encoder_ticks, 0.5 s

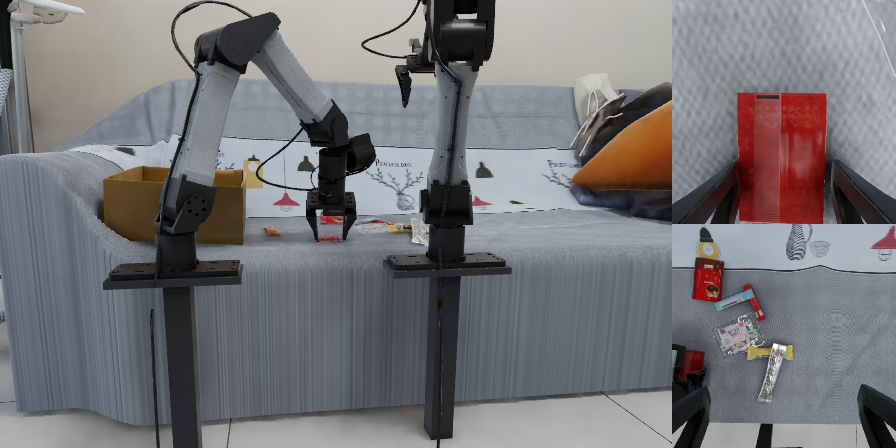R joints -12 77 99 -85 -5 -12, 272 -275 306, 46 -1 -89, 1 -100 2, 98. L joints -57 108 65 -36 -16 -51, 238 -54 15, 33 -1 -94, -8 -100 -1, 59. Camera -790 80 226, 97 -14 -18, -14 -99 0
1907,2919,3169,1086,1991,1907,98,1397,3274,2786,1642,1866,1472,59

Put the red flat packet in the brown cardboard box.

1907,2919,3169,1086,1991,1907,98,1400,3271,2781,1645,1871,1475,47
